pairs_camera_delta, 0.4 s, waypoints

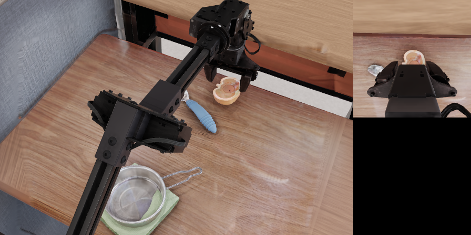R 95 -72 738, 5 54 84, 90 33 -26, 55. Camera 607, 0 -59 -81

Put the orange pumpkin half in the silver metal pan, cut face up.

position x=-2 y=+15 z=+20 rotation rx=-0.2 ry=-1.0 rz=+0.3 grip=+1
